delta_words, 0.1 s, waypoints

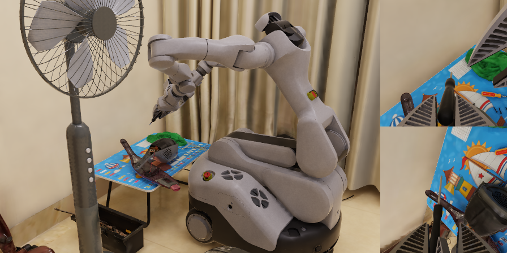R -117 611 1934, -67 70 -24, 73 67 -10, 39. L -162 628 1871, -43 67 60, 89 22 39, 24. Camera 875, 0 34 94, 100 0 0

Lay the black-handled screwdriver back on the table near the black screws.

R left 11 down 2 away 7 tipnear 3 cw 3 open 1 L right 0 tipaway 0 close 24
